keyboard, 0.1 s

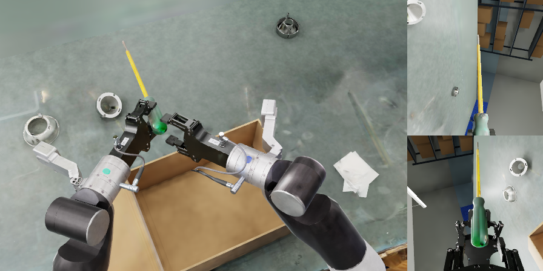R -58 695 351, -82 26 52, 11 95 -29, 51. L -102 712 399, 37 23 90, -11 -95 29, 26. Camera 967, 0 90 44, 100 0 0

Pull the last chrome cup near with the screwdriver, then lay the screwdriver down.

R> a6 f2 w4 x1 L> x26
